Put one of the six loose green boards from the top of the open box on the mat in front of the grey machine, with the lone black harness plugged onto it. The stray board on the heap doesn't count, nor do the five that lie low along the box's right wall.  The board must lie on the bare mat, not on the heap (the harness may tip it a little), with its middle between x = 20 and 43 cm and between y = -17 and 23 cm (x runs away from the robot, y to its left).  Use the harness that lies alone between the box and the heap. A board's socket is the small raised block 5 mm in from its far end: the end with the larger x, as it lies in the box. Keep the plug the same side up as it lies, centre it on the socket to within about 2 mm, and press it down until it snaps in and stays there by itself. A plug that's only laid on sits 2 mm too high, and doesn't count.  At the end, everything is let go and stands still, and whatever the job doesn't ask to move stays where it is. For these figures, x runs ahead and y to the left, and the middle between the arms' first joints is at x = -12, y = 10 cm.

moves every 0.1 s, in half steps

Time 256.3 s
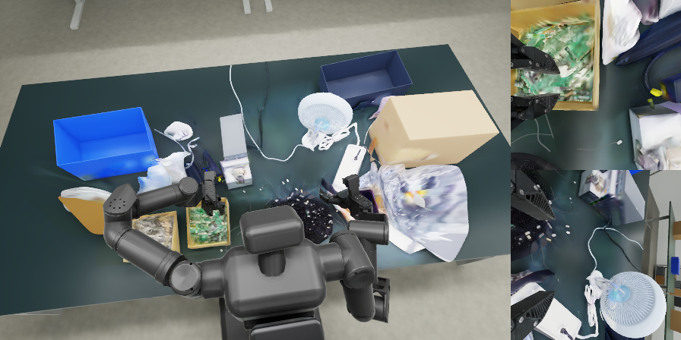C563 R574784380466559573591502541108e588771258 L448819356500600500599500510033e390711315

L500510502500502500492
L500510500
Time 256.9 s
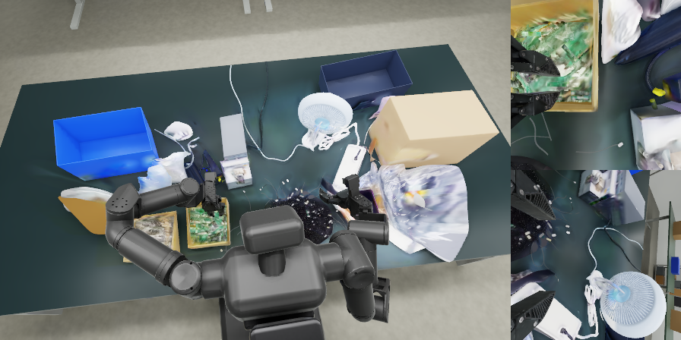C563 R574784380466559573591502541108e588771258 L448821356500600500600500510028e391713316

L500508500
L500508500
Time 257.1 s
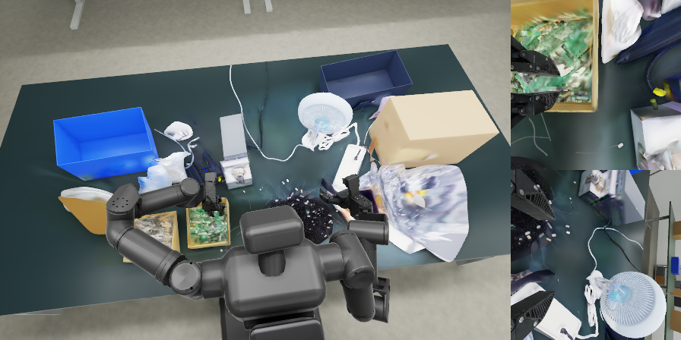C563 R574784380466559573591502541108e588771258 L449822356500600500600500510028e391713316

L500508500
L500508502
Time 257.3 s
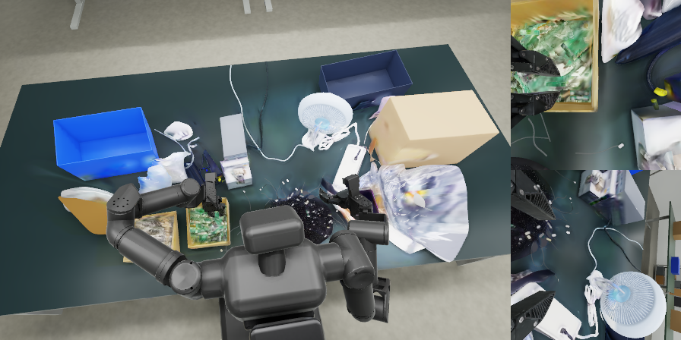C563 R574784380466559573591502541108e588771258 L449823356500600500600500510028e391713316

L500508502
L498508500
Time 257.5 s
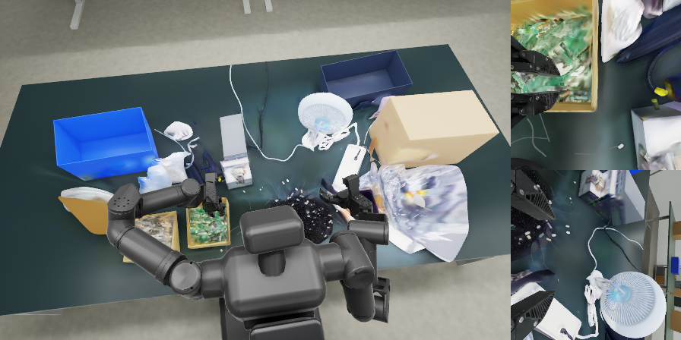C563 R574784380466559573591502541108e588771258 L449823356500600500600500510028e391713316

L498508500
L498510500
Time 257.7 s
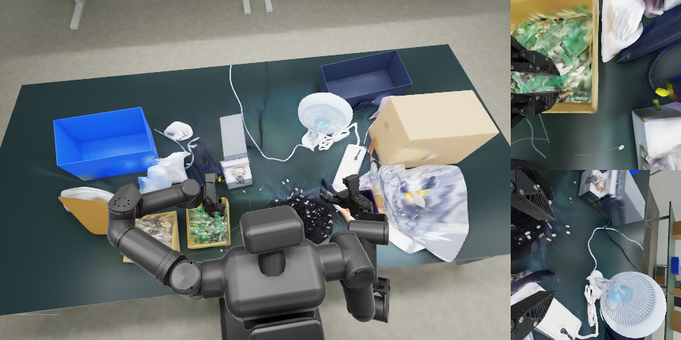C563 R574784380466559573591502541108e588771258 L449824356500600500600500510028e391714316

L500510502
L500508500
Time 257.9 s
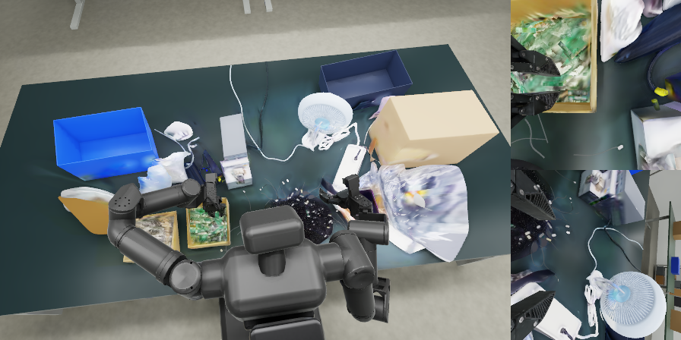C563 R574784380466559573591502541108e588771258 L449824357500600500600500510028e392714317

L498510498
L500500500
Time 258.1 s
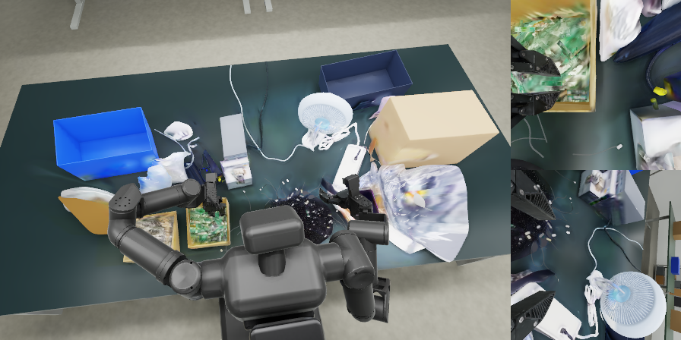C563 R574784380466559573591502541108e588771258 L449824357500600500600500510028e392714317

L500500500
hold
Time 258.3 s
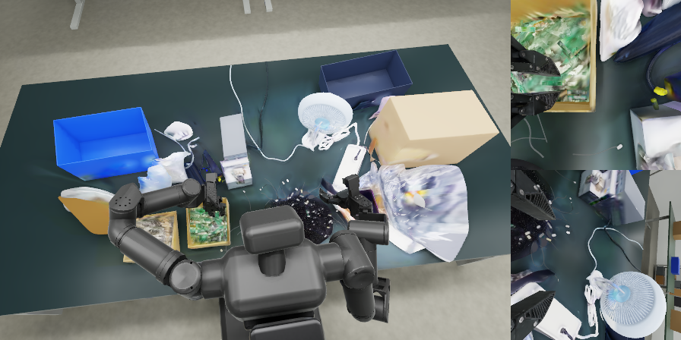C563 R574784380466559573591502541108e588771258 L449824357500600500600500510028e392714317

hold
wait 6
L500498500502500500494
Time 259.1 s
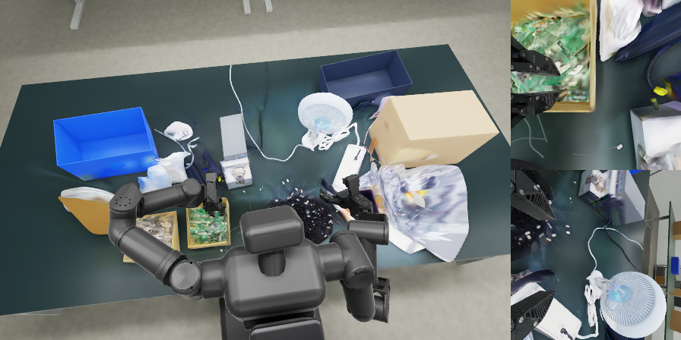C563 R574784380466559573591502541108e588771258 L449824357500600500600500509027e392714317

L500498500502500500494
L500498500500500500488
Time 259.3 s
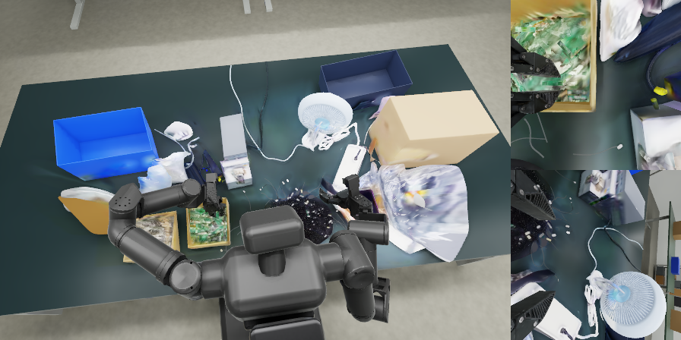C563 R574784380466559573591502541108e588771258 L449824357500600500600500509023e392714317

L500498500500500500488
L500500500500500500489
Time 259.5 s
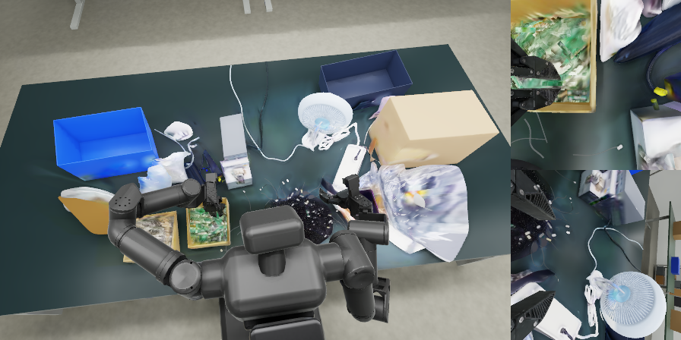C563 R574784380466559573591502541108e588771258 L449824357500600500600500510015e392714317

L500500500500500500491
L500498500500500500493
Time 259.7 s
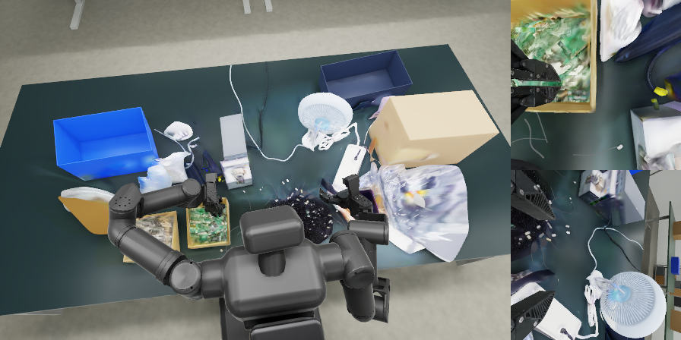C563 R574784380466559573591502541108e588771258 L449824357500600500600500509009e392714317

L500498500500500500494
L500500500500500500495
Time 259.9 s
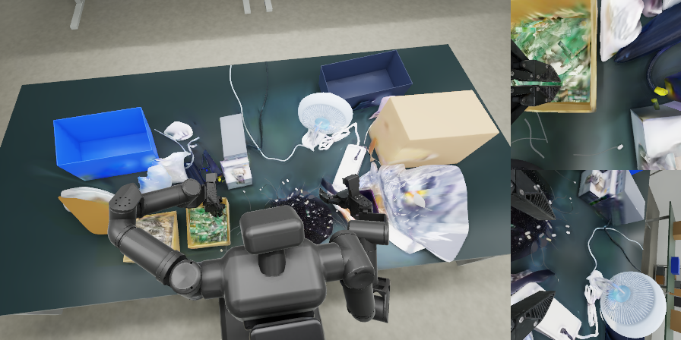C563 R574784380466559573591502541108e588771258 L449824357500600500600500509008e392714317

L500500502500500500495
L500500502500500500495
L500496502500500500504
L502490500
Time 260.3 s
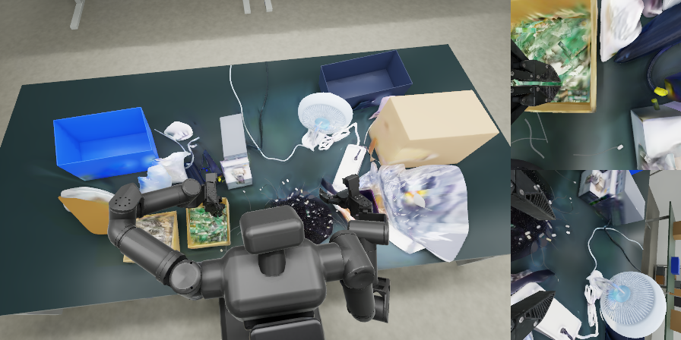C563 R574784380466559573591502541108e588771258 L449824357500600500600500509008e392714317

L500484502
L500480502
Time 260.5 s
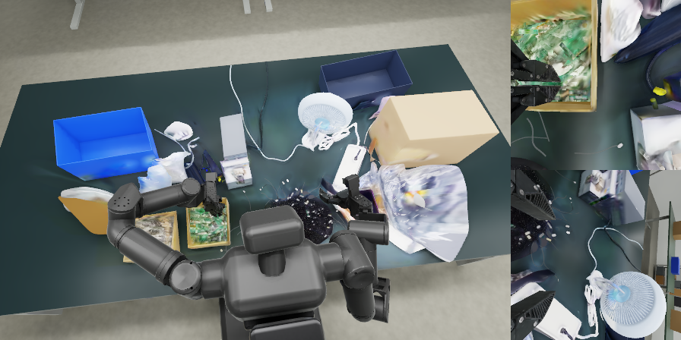C563 R574784380466559573591502541108e588771258 L449822357500600500600500509008e391713316

L506470505502498500500
L509462507502496498500
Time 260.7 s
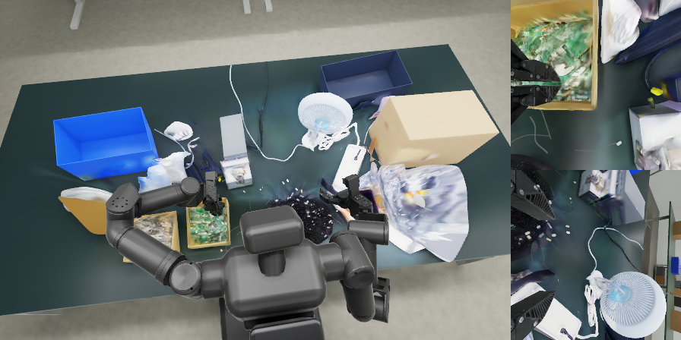C563 R574784380466559573591502541108e588771258 L449819357500600500599500510008e391712316

L527466527500482498500
L542474543500470500500
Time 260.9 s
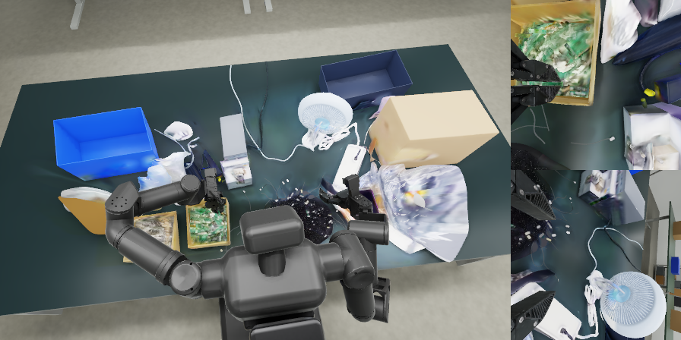C563 R574784380466559573591502541108e588771258 L452816360500600500598500520008e392711317

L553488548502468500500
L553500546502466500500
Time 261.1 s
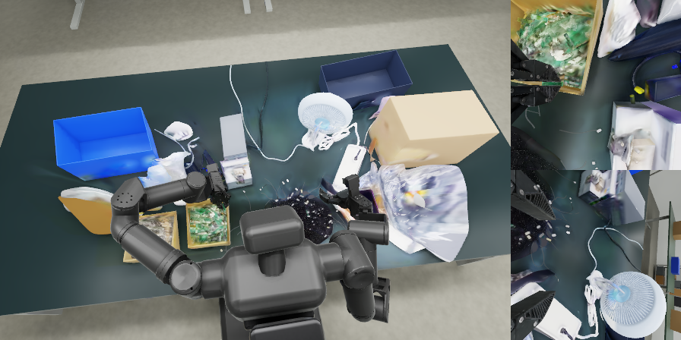C563 R574784380466559573591502541108e588771258 L458815365500600501595500532008e395712321

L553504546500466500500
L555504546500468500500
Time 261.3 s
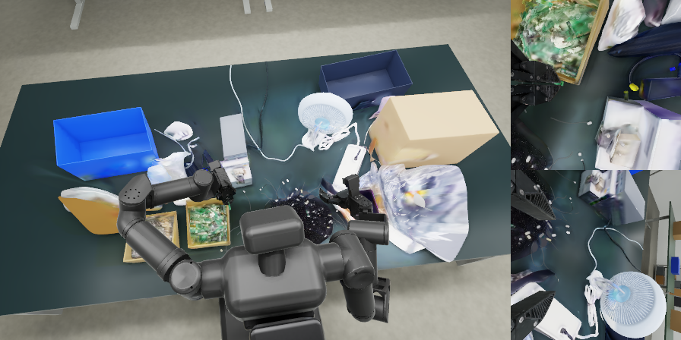C563 R574784380466559573591502541108e588771258 L463815370500600501590500544004e400714325

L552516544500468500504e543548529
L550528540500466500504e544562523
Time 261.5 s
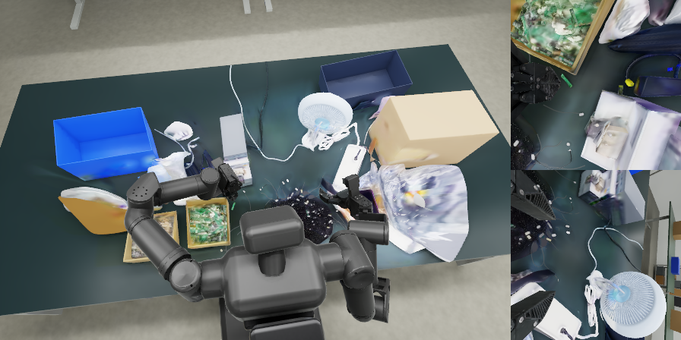C563 R574784380466559573591502541108e588771258 L468817375499600501584500555001e404719328

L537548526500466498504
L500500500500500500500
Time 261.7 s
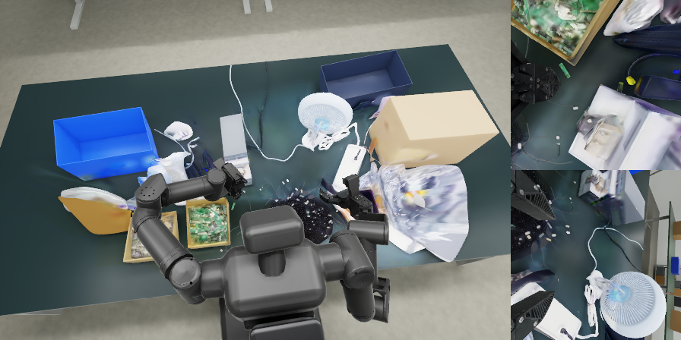C563 R574784380466559573591502541108e588771258 L471820376500600501580500561000e407723330

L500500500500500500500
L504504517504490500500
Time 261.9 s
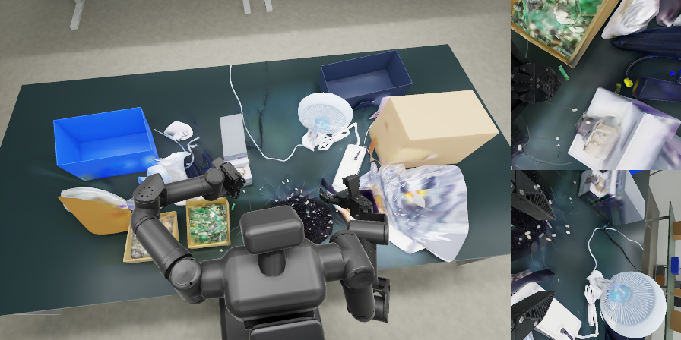C563 R574784380466559573591502541108e588771258 L470819377499600502579499562000e406723329

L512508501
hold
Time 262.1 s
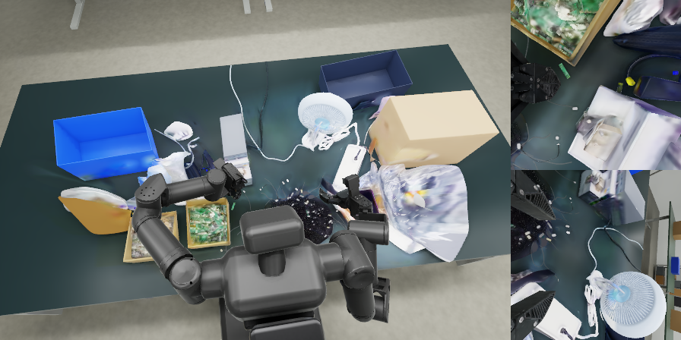C563 R574784380466559573591502541108e588771258 L471820377499600502578499562000e407723330

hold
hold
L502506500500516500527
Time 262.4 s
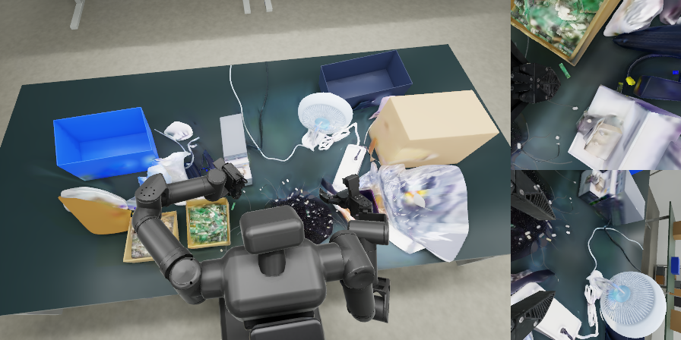C563 R574784380466559573591502541108e588771258 L471820377500600501580499560003e407723330

L500512500500532500527
L498514502500536500521
